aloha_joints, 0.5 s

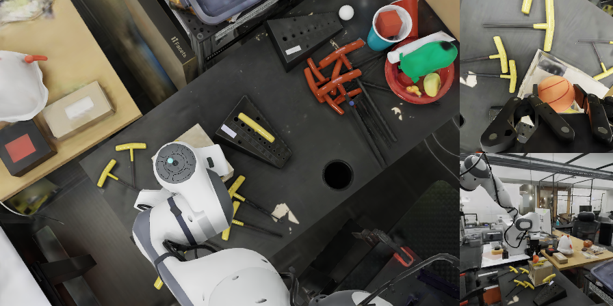R joints 40 49 -31 -109 42 146 54, 601 86 169, 0 0 -100, 96 26 0, 59. Camera 474 108 1387, 8 -11 -99, -74 -67 1
[0.689, 0.852, -0.540, -1.898, 0.737, 2.549, 0.948, 0.67]

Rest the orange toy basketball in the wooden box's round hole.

[0.726, 0.815, -0.575, -1.932, 0.706, 2.528, 0.979, 0.88]
